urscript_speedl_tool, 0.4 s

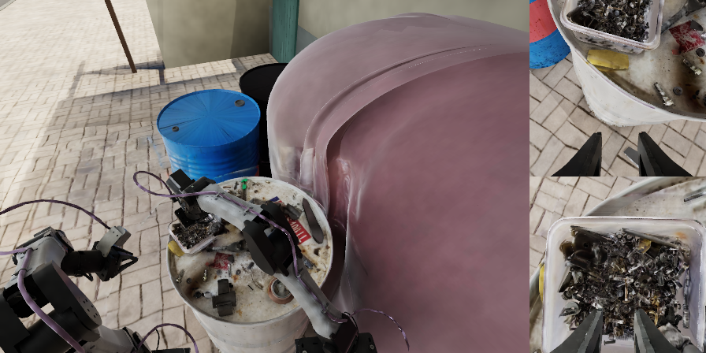R -260 725 505, -34 90 28, 72 6 69, 19. L -402 695 351, 49 74 46, 78 -14 -60, 23. Camera 834, -1 72 70, 100 2 0

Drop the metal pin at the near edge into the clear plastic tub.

speedl(in_tool([-0.083, 0.001, -0.091, -0.02, -0.14, 0.02]), a=5) # right
rq_move(197) # right
speedl(in_tool([0.000, 0.000, -0.001, -0.01, 0.00, 0.00]), a=5) # left
rq_move(192) # left
